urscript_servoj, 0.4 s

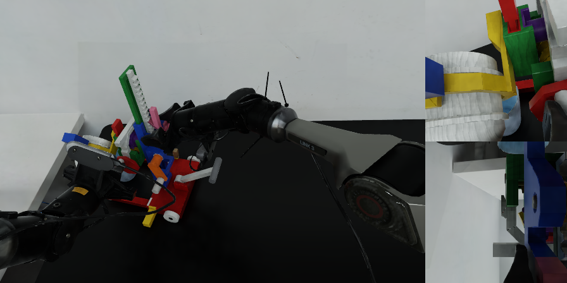R joints 36 133 -111 71 36 93, 435 170 229, 24 88 -41, -96 27 0, 56. L joints -4 89 -24 5 -34 12, 377 254 178, 88 -12 -45, -26 -93 -26, 12. Camera 20 25 635, 68 3 -73, -1 -100 -4
servoj([0.6315, 2.3274, -1.9418, 1.2452, 0.6279, 1.6212]) # right
rq_move(113) # right
servoj([-0.0713, 1.5573, -0.4251, 0.0803, -0.5978, 0.2137]) # left
rq_move(224) # left

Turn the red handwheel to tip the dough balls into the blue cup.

servoj([0.6421, 2.3567, -1.9188, 1.2558, 0.6230, 1.6085]) # right
rq_move(217) # right
servoj([-0.1349, 1.5328, -0.4433, 0.0071, -0.5357, 0.2746]) # left
rq_move(242) # left
